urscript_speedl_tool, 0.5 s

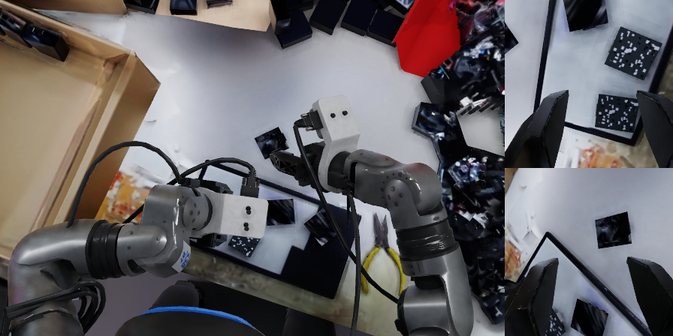R 55 809 168, -58 74 35, 82 50 29, 52. L -39 821 83, 32 95 4, -13 9 -99, 51. Camera 888, 0 98 18, 100 0 0

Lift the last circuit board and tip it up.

speedl(in_tool([-0.001, 0.003, 0.012, -0.18, -0.03, -0.16]), a=5) # right
rq_move(93) # right
speedl(in_tool([-0.015, -0.019, -0.020, 0.09, 0.13, -0.20]), a=5) # left
rq_move(92) # left
